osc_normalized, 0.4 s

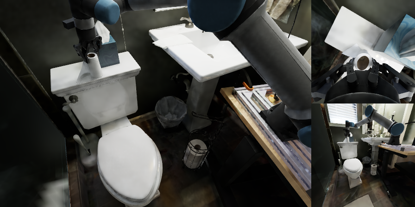R 765 -445 893, 13 -12 -98, -68 -73 0, 52. Camera 565 273 1275, -11 -68 -72, -99 16 0

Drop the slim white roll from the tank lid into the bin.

[-0.006, 0.027, 0.145, 0.000, 0.000, 0.000, 0.72]
